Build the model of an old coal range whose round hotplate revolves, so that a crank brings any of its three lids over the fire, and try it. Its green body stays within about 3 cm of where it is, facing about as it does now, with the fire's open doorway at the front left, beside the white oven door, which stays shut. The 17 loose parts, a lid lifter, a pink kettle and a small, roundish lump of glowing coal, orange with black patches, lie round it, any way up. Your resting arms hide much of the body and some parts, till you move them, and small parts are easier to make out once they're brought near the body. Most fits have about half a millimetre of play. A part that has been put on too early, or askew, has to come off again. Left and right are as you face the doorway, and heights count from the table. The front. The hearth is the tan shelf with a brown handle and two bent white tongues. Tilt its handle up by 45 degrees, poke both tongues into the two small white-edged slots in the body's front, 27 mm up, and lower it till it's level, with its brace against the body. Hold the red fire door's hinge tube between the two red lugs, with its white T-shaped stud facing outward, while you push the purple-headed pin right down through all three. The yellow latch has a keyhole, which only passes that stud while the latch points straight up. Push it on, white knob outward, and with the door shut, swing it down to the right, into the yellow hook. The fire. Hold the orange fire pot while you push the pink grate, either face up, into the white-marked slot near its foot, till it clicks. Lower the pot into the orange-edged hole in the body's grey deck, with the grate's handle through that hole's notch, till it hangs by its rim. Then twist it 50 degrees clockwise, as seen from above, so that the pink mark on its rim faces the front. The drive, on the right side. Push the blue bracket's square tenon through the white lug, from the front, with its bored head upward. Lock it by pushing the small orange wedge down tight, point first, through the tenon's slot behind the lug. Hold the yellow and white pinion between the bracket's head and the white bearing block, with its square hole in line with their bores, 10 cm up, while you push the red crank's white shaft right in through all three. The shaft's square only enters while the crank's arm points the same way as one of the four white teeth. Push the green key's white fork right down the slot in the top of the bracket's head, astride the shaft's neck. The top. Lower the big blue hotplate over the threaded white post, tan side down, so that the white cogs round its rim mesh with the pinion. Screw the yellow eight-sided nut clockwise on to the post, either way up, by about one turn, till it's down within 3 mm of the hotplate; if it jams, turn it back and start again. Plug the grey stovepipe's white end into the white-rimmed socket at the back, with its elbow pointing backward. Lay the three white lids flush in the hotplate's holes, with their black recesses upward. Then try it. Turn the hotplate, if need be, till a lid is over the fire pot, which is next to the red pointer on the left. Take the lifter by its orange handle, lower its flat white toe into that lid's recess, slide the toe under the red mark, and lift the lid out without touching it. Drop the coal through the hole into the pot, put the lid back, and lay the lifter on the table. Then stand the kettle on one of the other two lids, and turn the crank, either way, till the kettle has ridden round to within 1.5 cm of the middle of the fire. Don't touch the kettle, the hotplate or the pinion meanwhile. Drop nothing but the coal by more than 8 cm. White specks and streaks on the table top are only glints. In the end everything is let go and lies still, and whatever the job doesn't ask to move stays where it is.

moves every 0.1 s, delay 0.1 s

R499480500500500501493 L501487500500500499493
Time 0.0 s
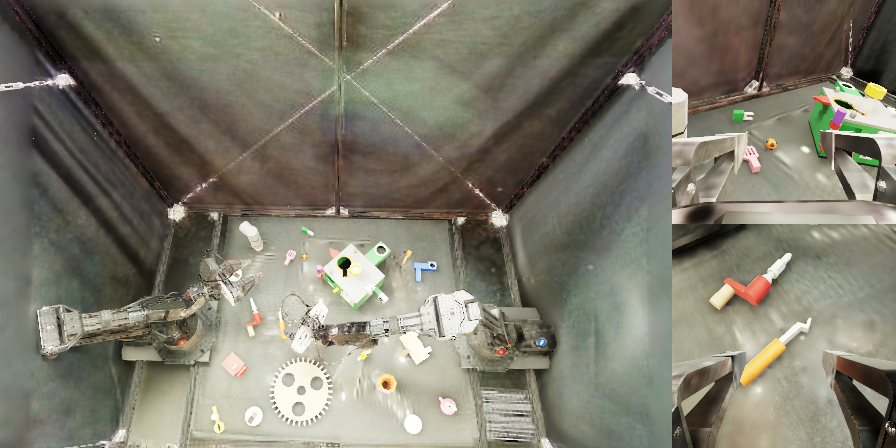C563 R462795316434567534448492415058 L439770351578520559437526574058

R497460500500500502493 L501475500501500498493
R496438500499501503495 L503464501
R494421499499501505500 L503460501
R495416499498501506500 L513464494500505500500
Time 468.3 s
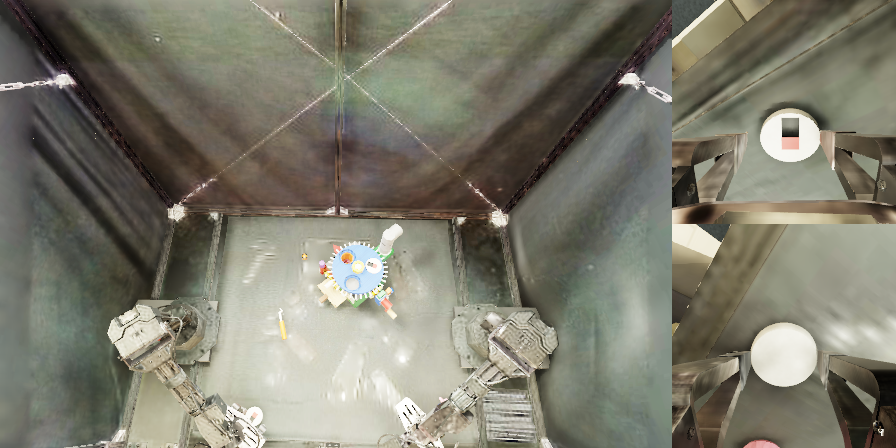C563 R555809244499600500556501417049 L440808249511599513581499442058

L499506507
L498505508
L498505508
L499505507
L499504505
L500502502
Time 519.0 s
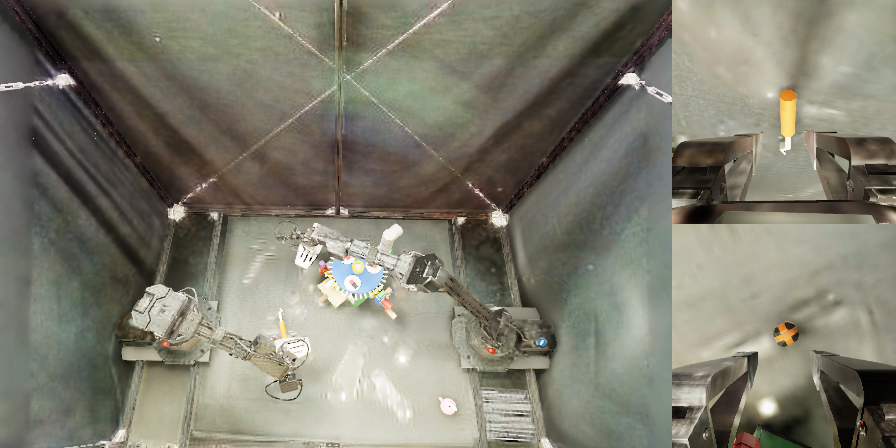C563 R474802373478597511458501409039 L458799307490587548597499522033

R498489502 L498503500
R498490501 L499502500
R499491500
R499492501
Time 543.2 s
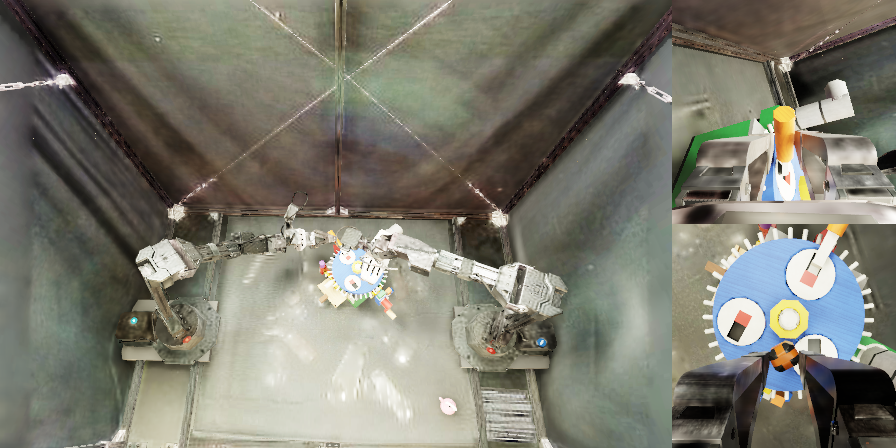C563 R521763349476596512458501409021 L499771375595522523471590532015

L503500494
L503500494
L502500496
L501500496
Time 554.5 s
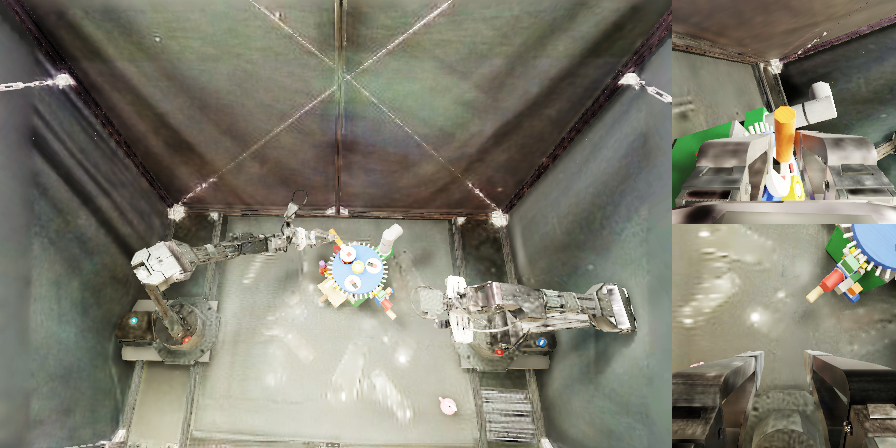C563 R562742306467594501496500400030 L500766374595519523474591532015

R497509501500500495500 L499502498
R497509501500500496500
R496509501500500496500
R497507501500500496500
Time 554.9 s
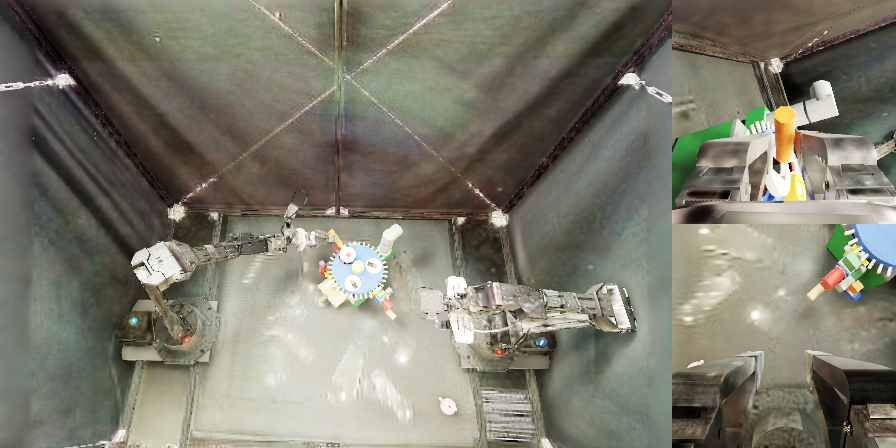C563 R562742306468595501496500400030 L499766373595519523474591533014

R498504501
R499502501
hold
hold
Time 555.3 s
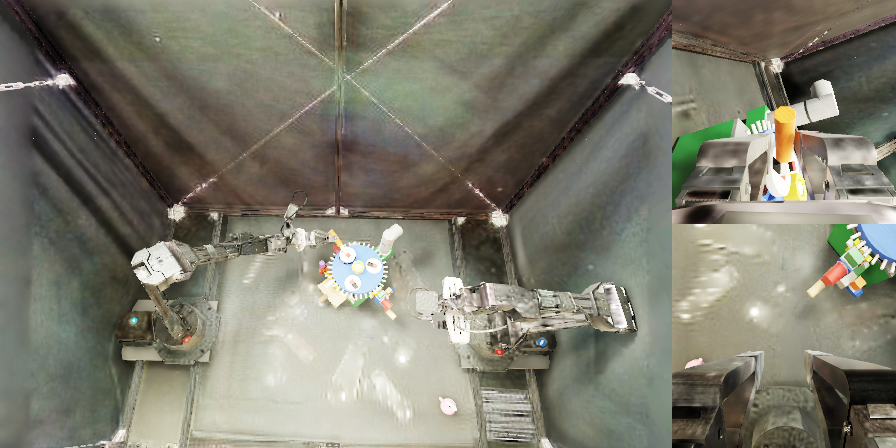C563 R561744306471596501496500400030 L499766373595519523474591533014

hold
L499504500
L498510498499500501490
L498510498
L500508499
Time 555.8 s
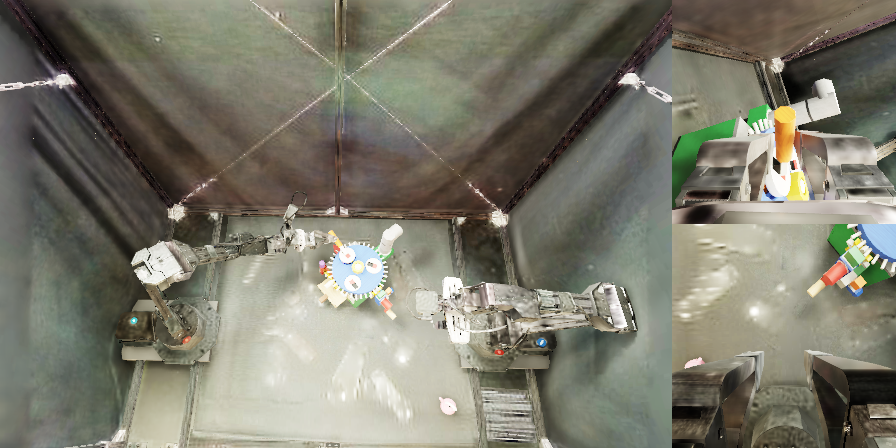C563 R561744306471596501496500400030 L499767373595519523474591533014

L501504500
L501503500
L501502501
L501503501
L501503500
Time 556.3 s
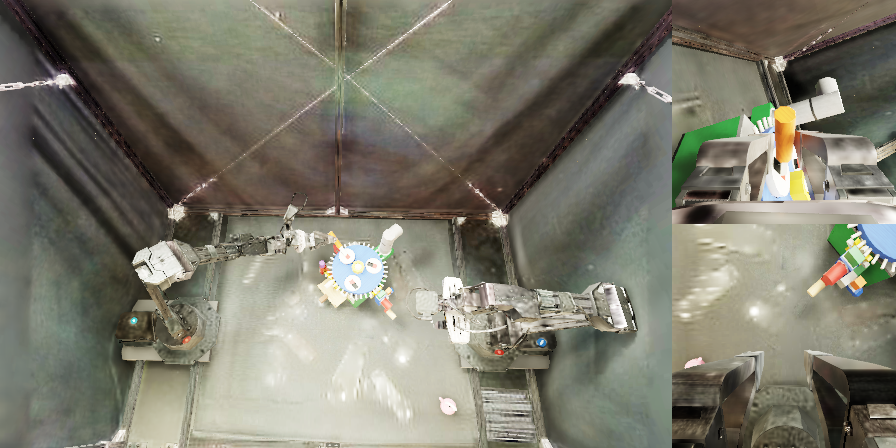C563 R561744306471596501496500400030 L499768373595520523473591532014

L501503500
L501502501
L500503501
L500504500
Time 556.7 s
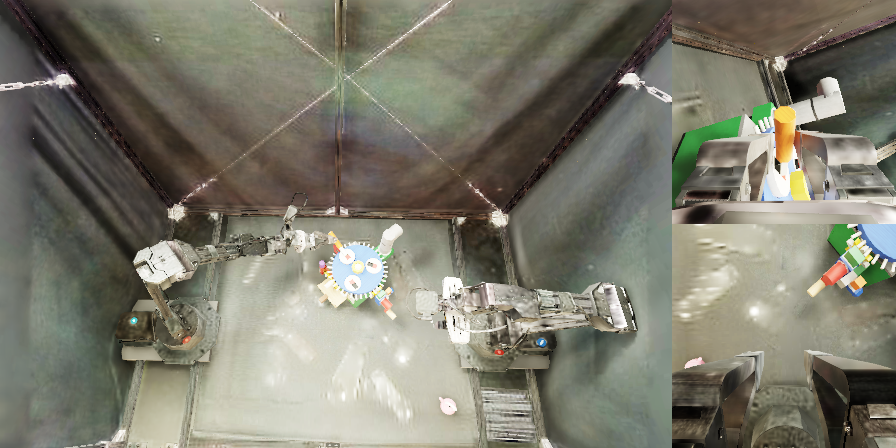C563 R561744306471596501496500400030 L499769373595520523473591532014

L500504500
L501506499
L500506500
L500506499
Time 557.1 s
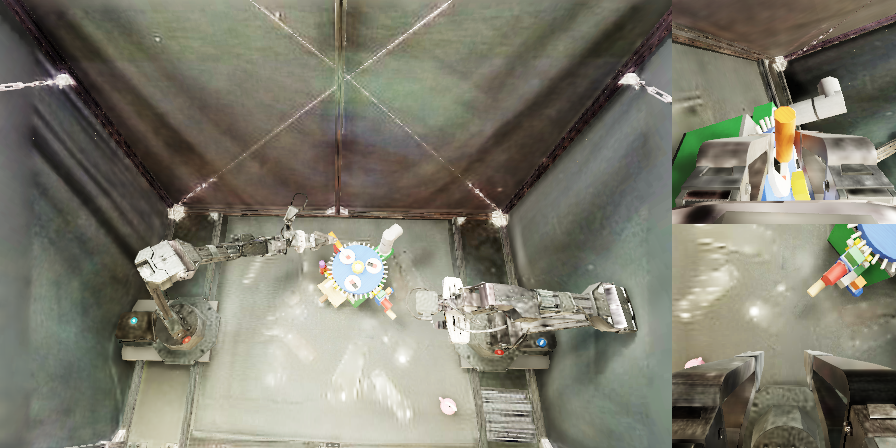C563 R561744306471596501496500400030 L499770373595520523473591532014

L500505499
L500505499
L499506500
L499502500500500499490
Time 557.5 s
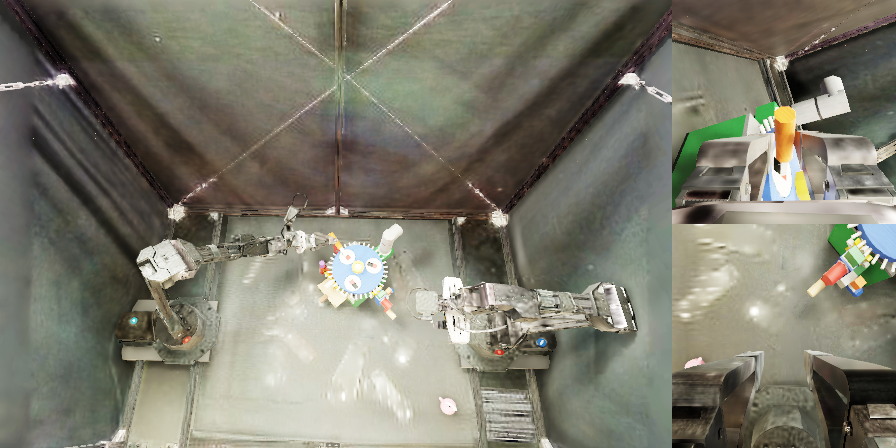C563 R561744306471596501496500400030 L499771373595520523474591532014

L500499500
hold
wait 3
L498498500501499500490
L497496500501498500490
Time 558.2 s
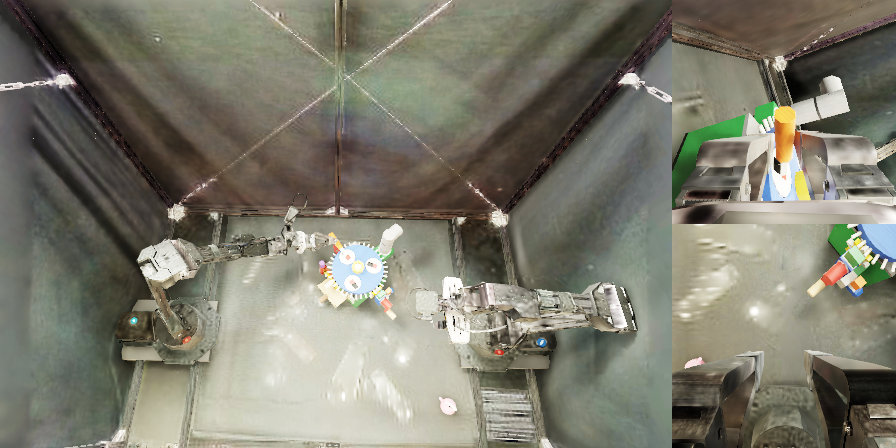C563 R561744306471596501496500400030 L499771373595519523474591532014

L498497500
L498496501501498500490
L498498502
L498500502500500501490
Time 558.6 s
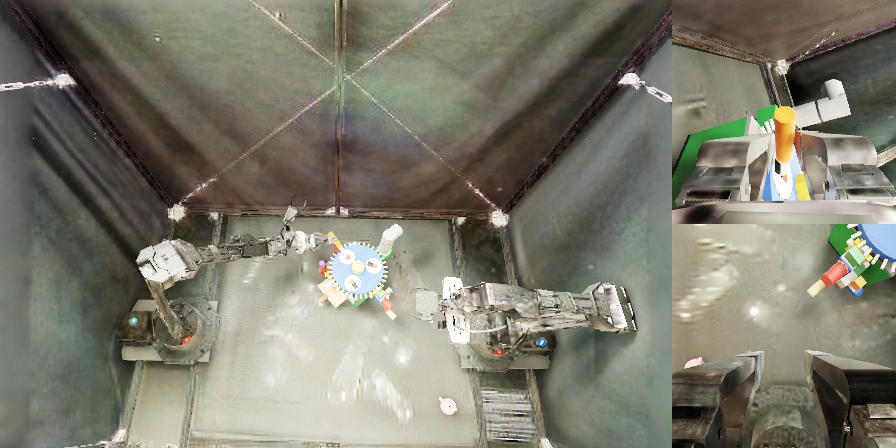C563 R561744306471596501496500400030 L499771374595519525473591532014

L498500502
L497499503
L497499504
L497498505
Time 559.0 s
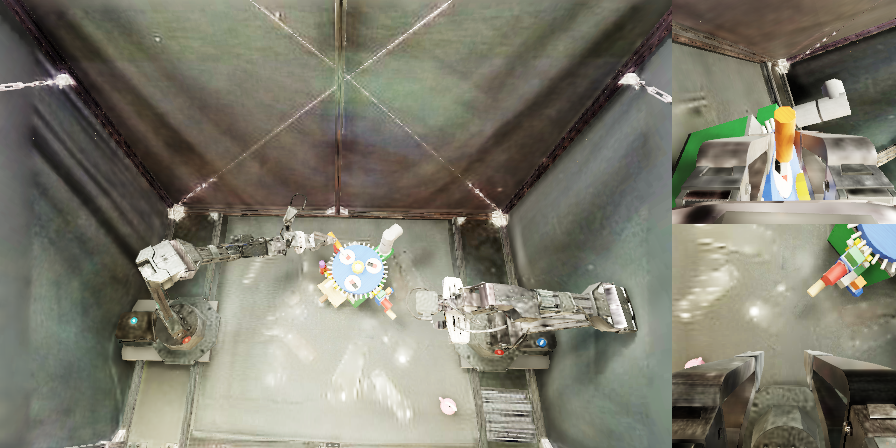C563 R561744306471596501496500400030 L498771374595520525473591531014

L497499506
L496499506
L496499507
L496499508
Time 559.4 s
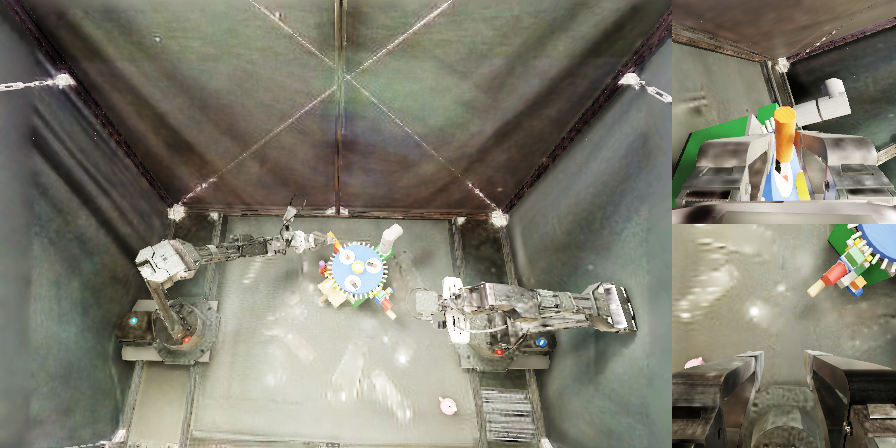C563 R561744306471596501496500400030 L498771374595520524473591531014

L496499507
L497499506
L497498506
L497498506
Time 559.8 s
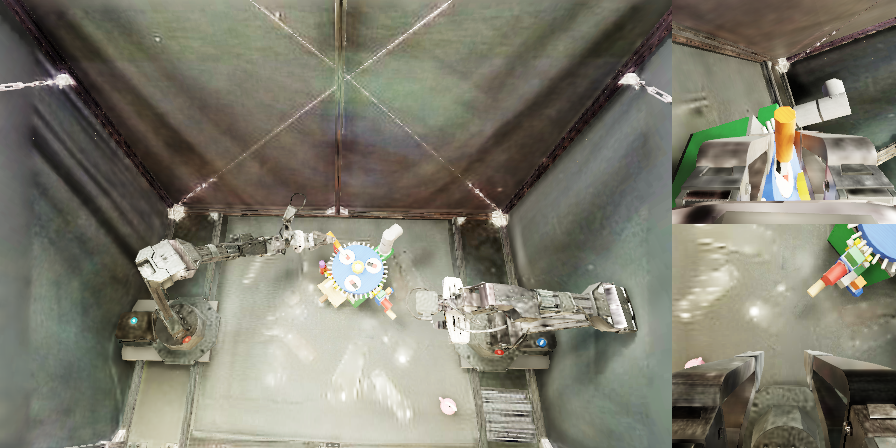C563 R561744306471596501496500400030 L498771374595520524473591531014

L497499506
L497499505
L499499503
L500499502
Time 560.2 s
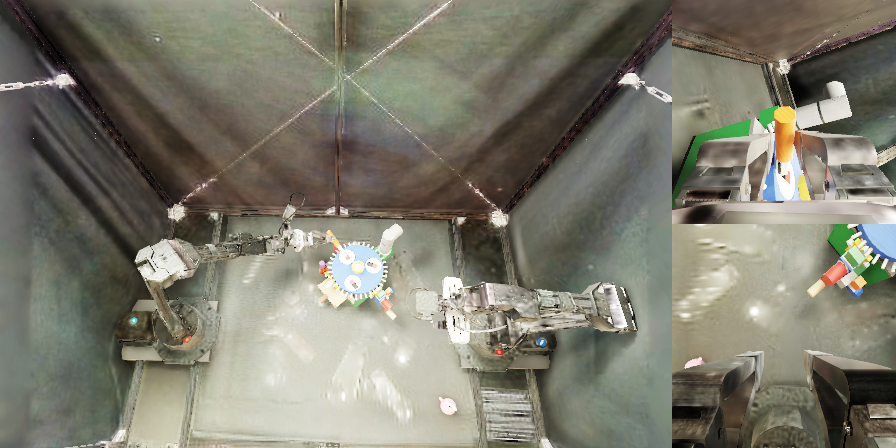C563 R561744306471596501496500400030 L497771375595520524473591532014

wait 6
L500496500
L500493499501500499490
L500493500
L501492499
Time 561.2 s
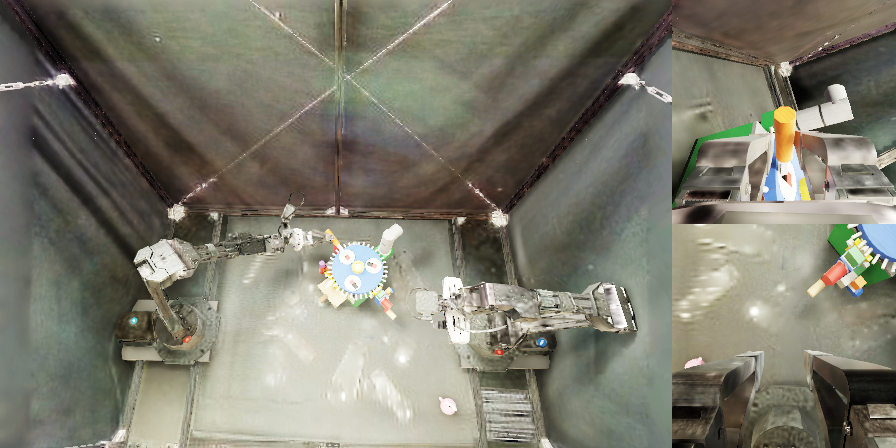C563 R561744306471596501496500400030 L497770376595521525472590532015

L501492498
L501492499
L502492499
L502492499
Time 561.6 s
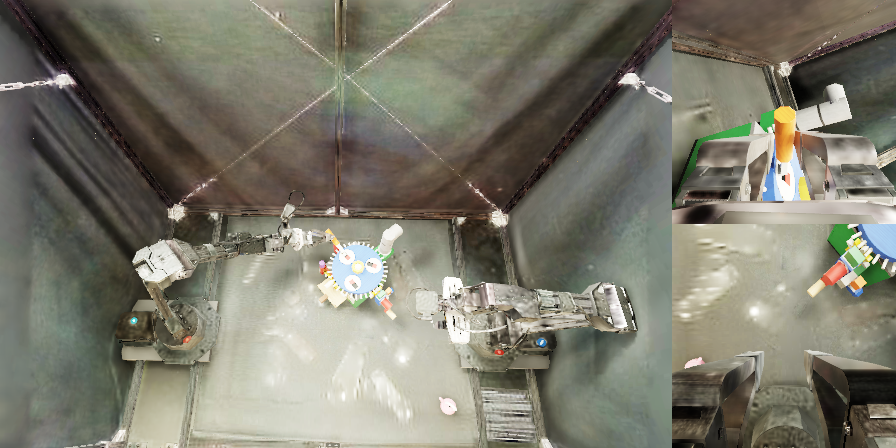C563 R561744306471596501496500400030 L497770376595521525471590533015

L502491499
L502491499
L502491499
L502491499
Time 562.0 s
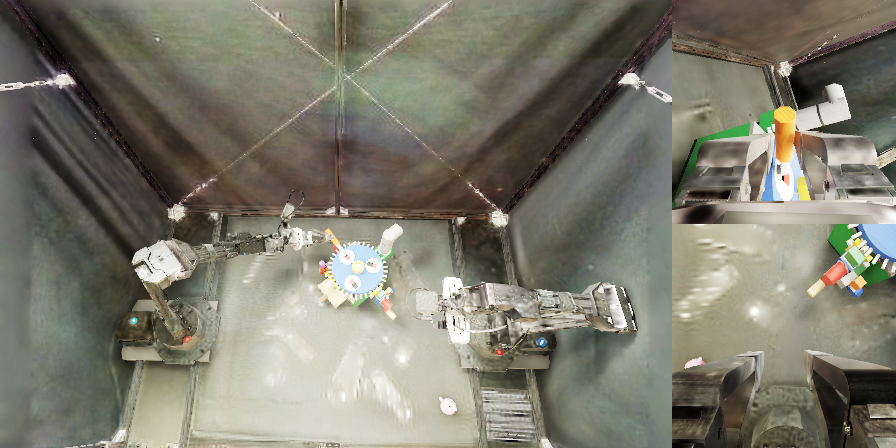C563 R561744306471596501496500400030 L497769376594521525471590533015

L502490499
L502491499
L502490499
L502490499
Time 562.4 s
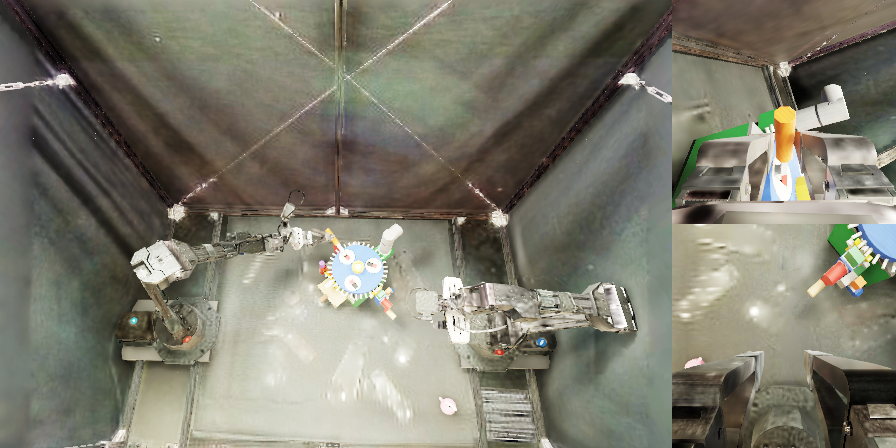C563 R561744306471596501496500400030 L496769376594521525471590533015

L502494499
L502498498499500499490
L502498497
L502498497
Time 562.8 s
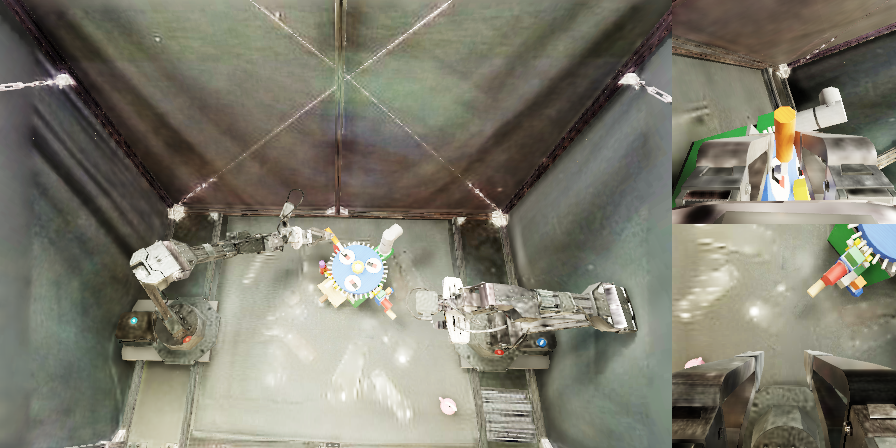C563 R561744306471596501496500400030 L496768376594521526471590532015

L502499496
L502499496
L502499496
L502498496
L503498496
L502499496
L501499497
L501500498
hold
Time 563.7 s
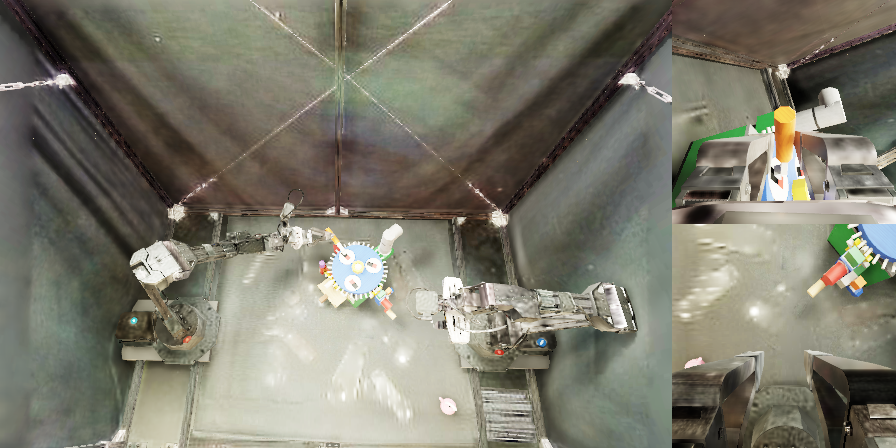C563 R561744306471596501496500400030 L497768376594520526472590532015

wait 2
L499488502
L498477504501500499490
L490480510497493501490
L482489515492487503490
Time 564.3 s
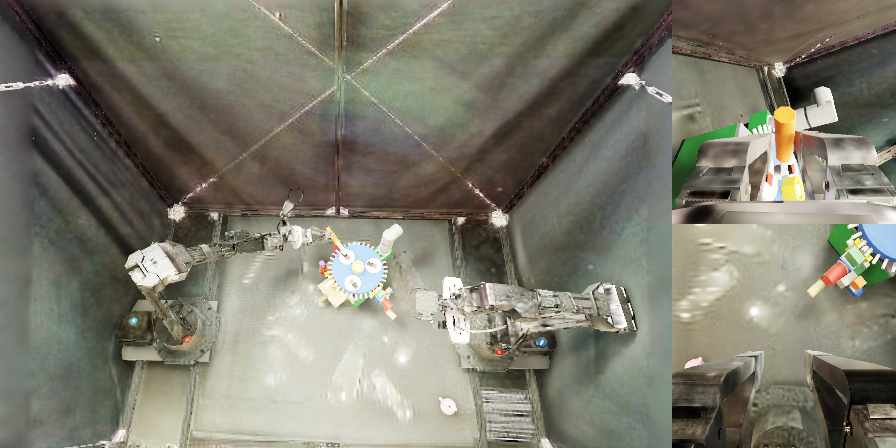C563 R561744306471596501496500400030 L496764376594520526472591530015

L475503520485479506490
L471517522479474508490
L474523520475473508490
L478525517473474507490
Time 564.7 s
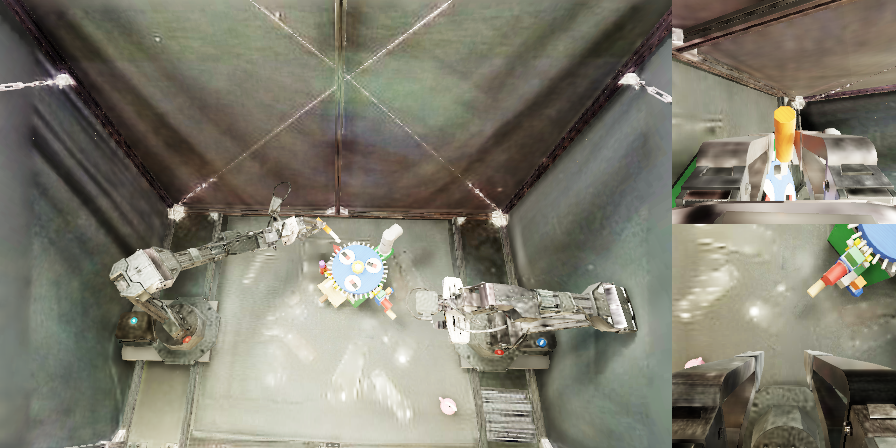C563 R561744306471596501496500400030 L489763383584532544462593504015

L481535514471475508490
L484540513469476508490
L488542509467478507490
L490541507467479506490
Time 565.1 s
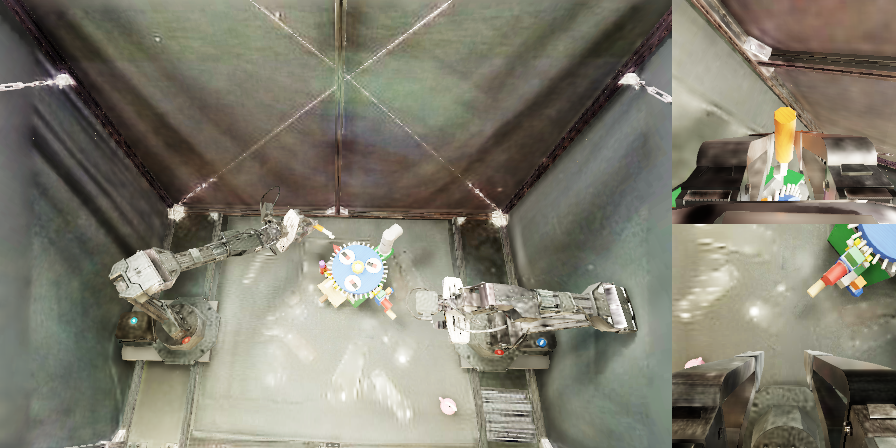C563 R561744306471596501496500400030 L482774388565556551460583460014

L492539505466481505490
L493538505466481504490
L492536506465481502490
L493536505465481501490
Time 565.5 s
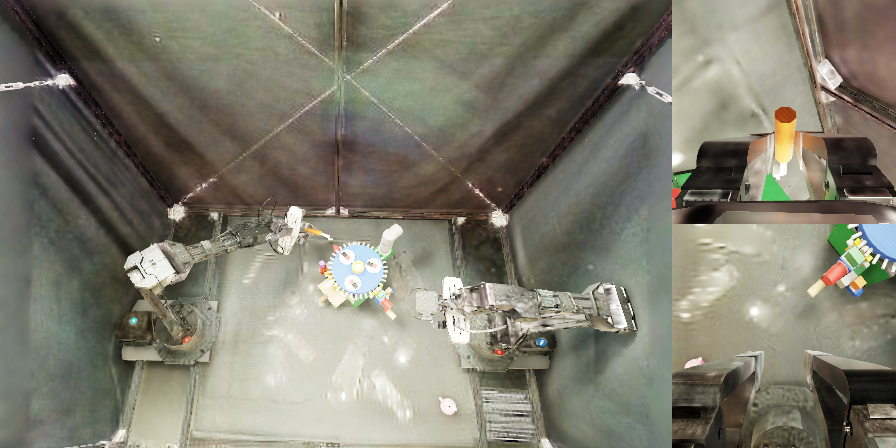C563 R561744306471596501496500400030 L480787389551578537471556423015

L494535504464483500490
L496535502464483499490
L496528502468485497490
L496523500472488497490
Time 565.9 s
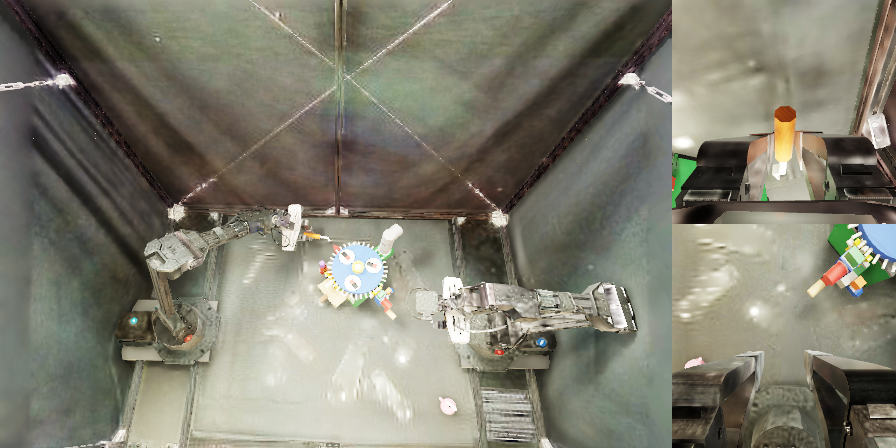C563 R561744306471596501496500400030 L478798390546588512489519402015

L497513501483492498490
L498507501491496499490
L499503502497498500490
L498504501
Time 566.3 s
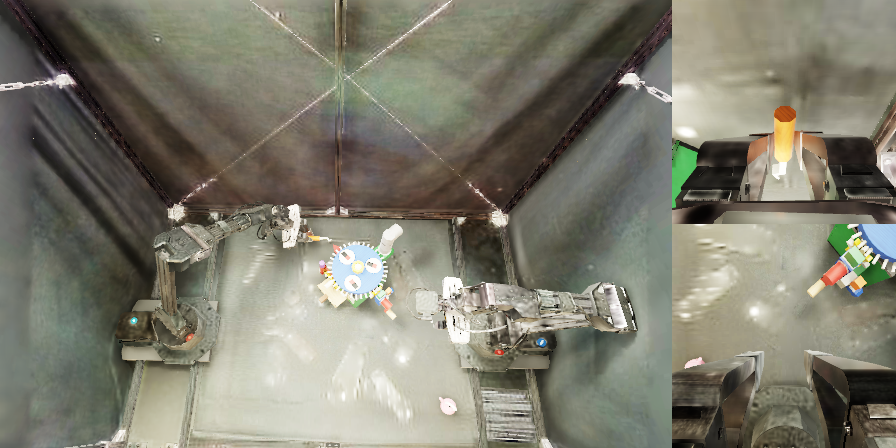C563 R561744306471596501496500400030 L478802390548588500497501400015

L498504502
L497504502
L498503502
L499502502
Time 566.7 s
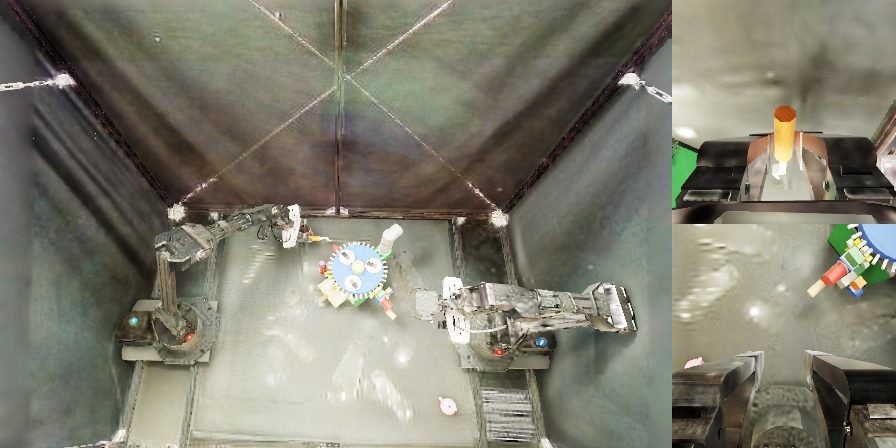C563 R561744306471596501496500400030 L478803390548588499498500400015

L499501501
hold
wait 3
L498509498499500501490
L497518496498501501490
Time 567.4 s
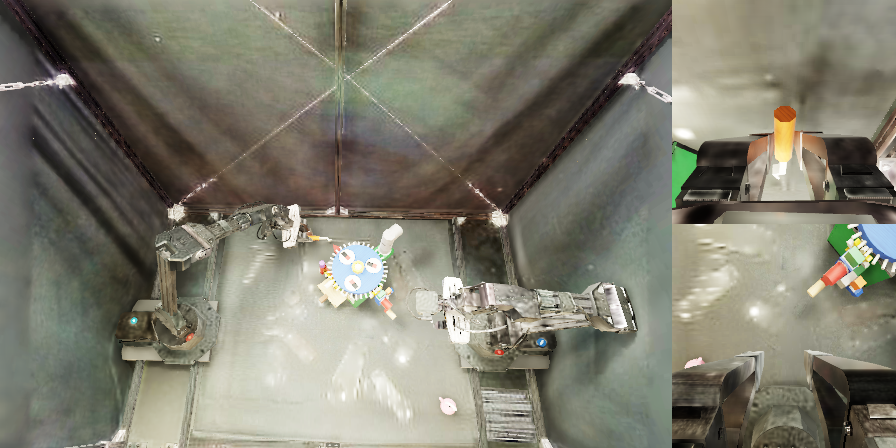C563 R561744306471596501496500400030 L478803390548588499498500400015

L497521497
L497521497
L498512499
L500504500501500500490
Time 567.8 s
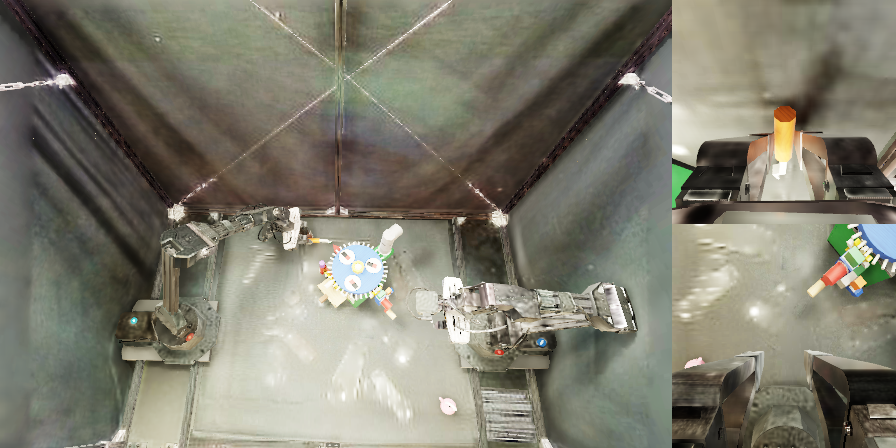C563 R561744306471596501496500400030 L478808390548588498498499400015

L499502499
L499502499
L499502497
L499502497
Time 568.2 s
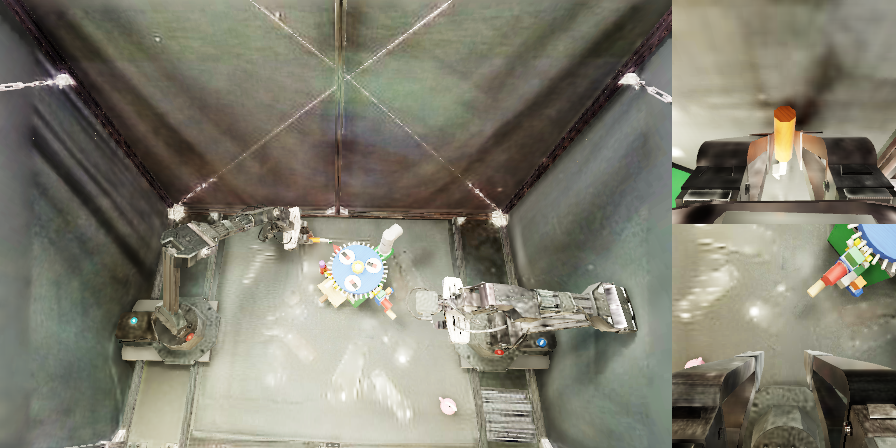C563 R561744306471596501496500400030 L478809391548588499498500400015

L499502497
L499502497
L499502497
L499503496
L500501498
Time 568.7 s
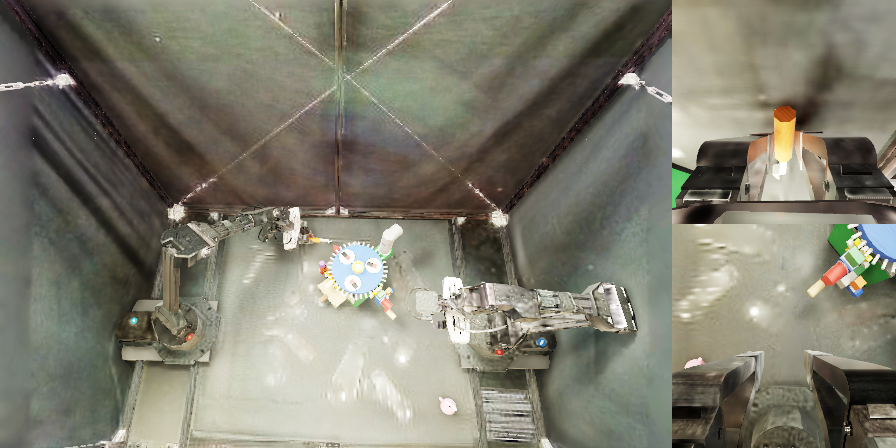C563 R561744306471596501496500400030 L478809391548588499498500400015

L500501498
L499502498
L499502498
hold
L499501499
L499501499
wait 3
L499500500
L500499501
L500500500500500500514
L501499500500500500514
L501499500500500500511
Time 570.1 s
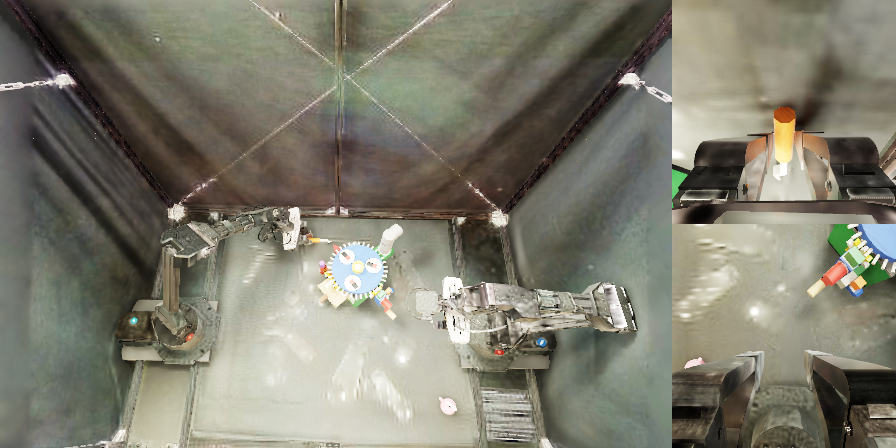C563 R561744306471596501496500400030 L477809390547588499497500400021

L503497503
L503497504
L503497504
L503497504
L503497504
L503497504
L503497504
L503497504
L503497504
L503497504
L504497503
L503497504
L503497504
L503497504
L503498503
L504497503
L503497504
L501492503
L499487503
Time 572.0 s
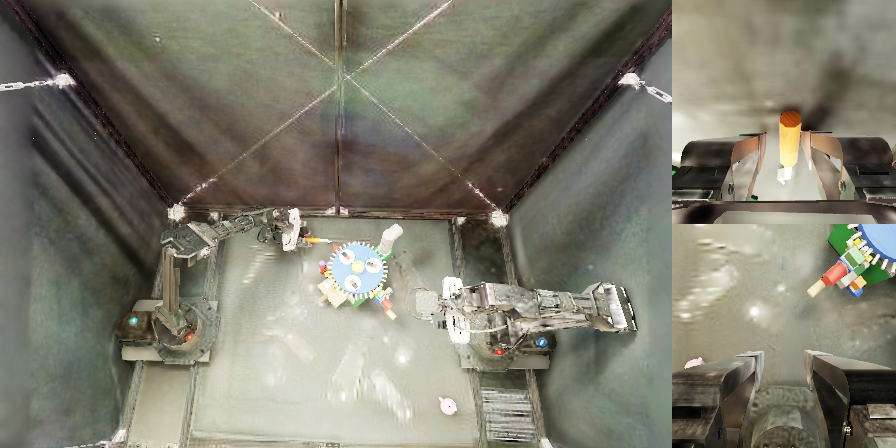C563 R561744306471596501496500400030 L477809390547588498497499400027

L494480503
L490472504
L489468507502499497500
L489469508502498497500
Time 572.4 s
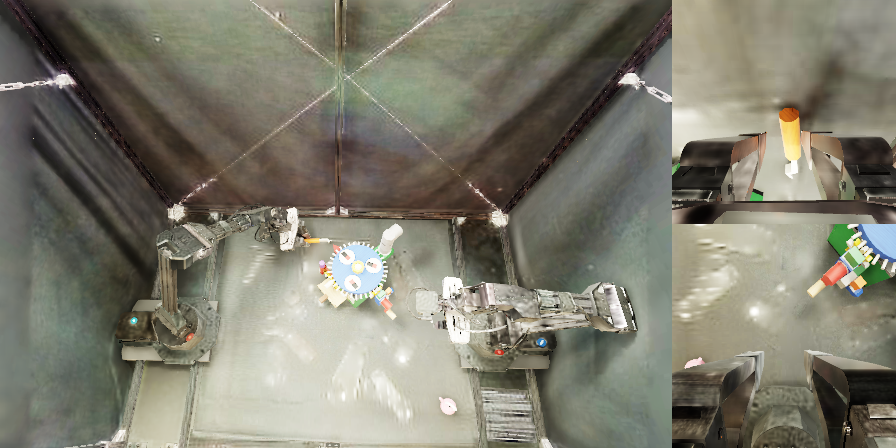C563 R561744306471596501496500400030 L475806389546589497496499400027

L494478507
L498485506
L501489504
L501490505
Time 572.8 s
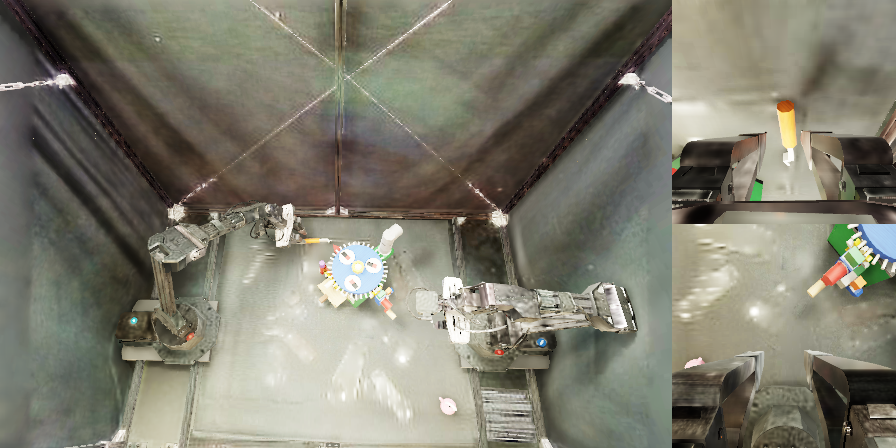C563 R561744306471596501496500400030 L472802389546589497496499400027

L501490505
L501490505
L501492505
L501495503
L501497502
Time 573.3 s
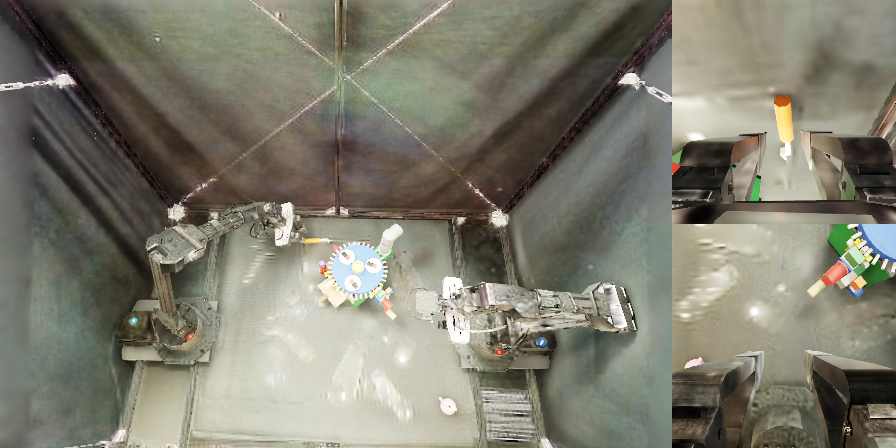C563 R561744306471596501496500400030 L472800390547588498497500400027

L501498501
hold
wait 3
R504512489496502499528 L495491489503510501500
R508524479491505497528 L490482478507519502500
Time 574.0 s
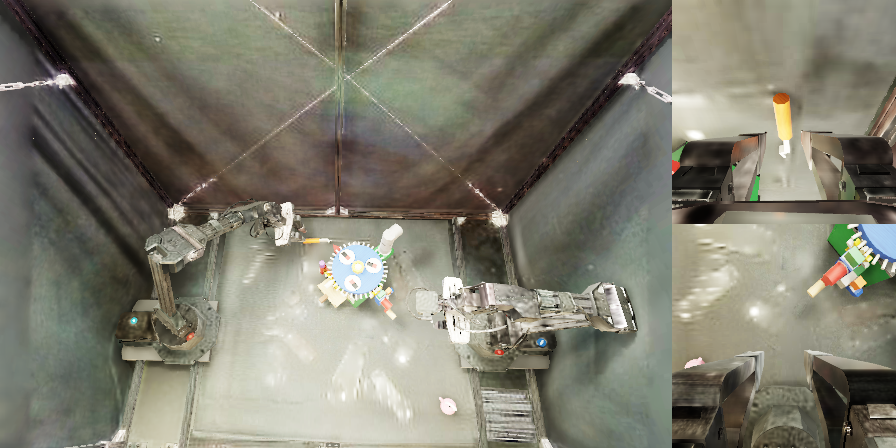C563 R561744305471596501496500400035 L472799390548588499496501400027

R513541467486507491516 L484476464510529503500
R514551460484508487500 L481476456512535504500
R516555456484510483500 L481476451513539505500
R518555455485511481500 L481477451512539505500
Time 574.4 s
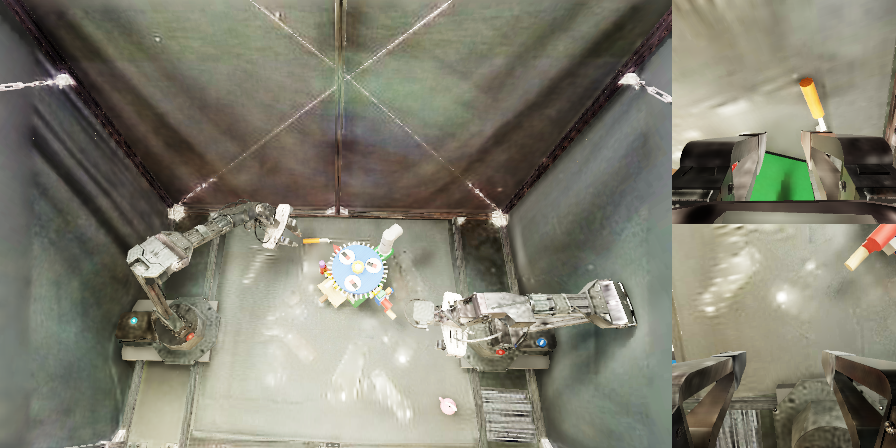C563 R565757295479597488484485402057 L467789380545589495463514408027

R519554456487511478500 L481478452513539504500
R519553457489512475500 L480479454513539504500
R520553457492513472500 L481480455513539504500
R520552457495513471500 L481480456513539504500
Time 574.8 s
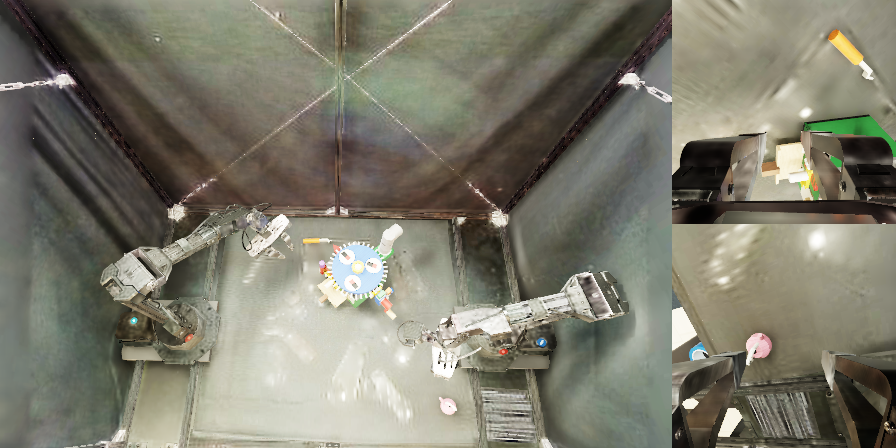C563 R570775280502597474464477410057 L460779365538592492425526439027

R519550457498513471500 L481481456513539503500
R516547457501514472500 L481482458513539503500
R517542463503513476500 L481484459513539503500
R516534468503511481500 L482484461513539503500
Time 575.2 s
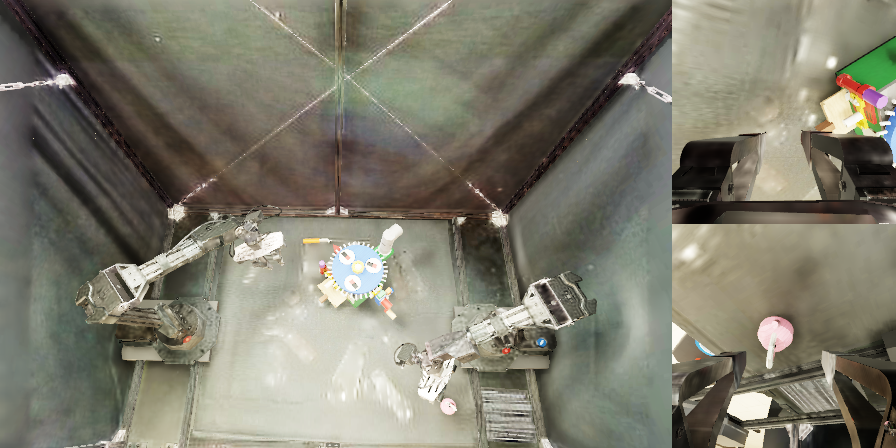C563 R575793265530591470442492419057 L454769350533594493406532485027

R509519481502506490500 L482485462513539503500
R504507491501502496500 L483485464513539503500
R502500497 L484484465514539502500
R503499498 L485483466514539502500
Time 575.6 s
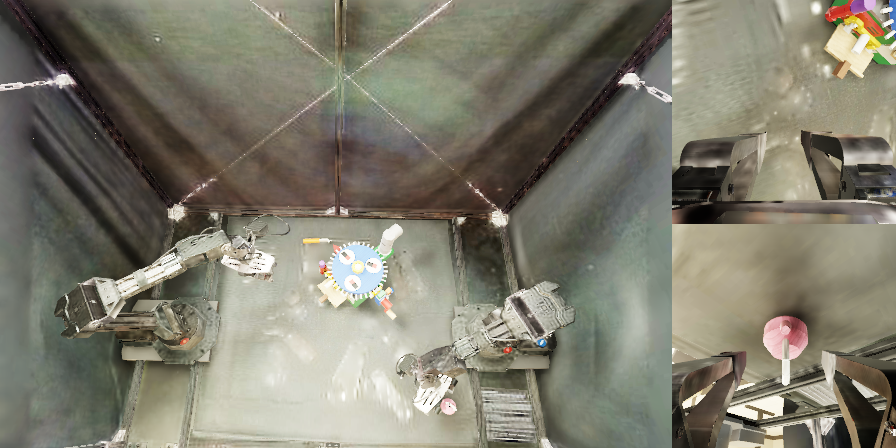C563 R577800259538587469436501423057 L448761337530595495411530535027

R503499499 L486483467514539501500
R503499499 L487483468514539501500
R503499499 L488483469514539501500
R502499499 L489483470513539501500
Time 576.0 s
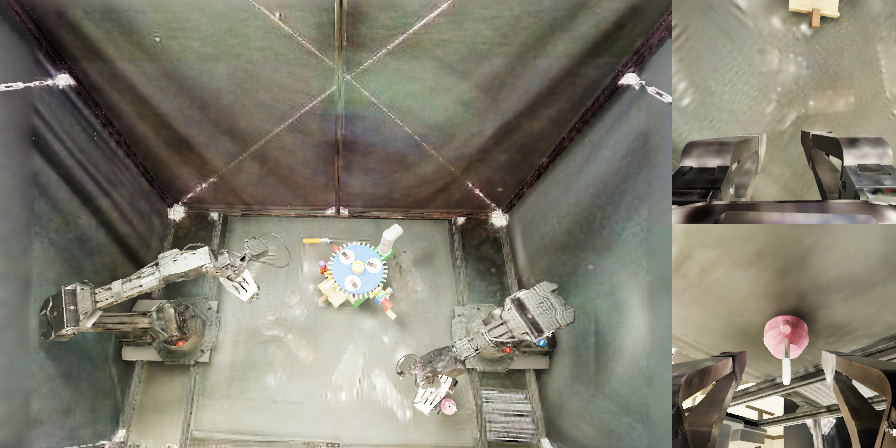C563 R577800259538587470436501423057 L442753325530595498438521576027

L490482471513539500500
L491482472513539500500
L493487475512535501500
L495492478510531502500
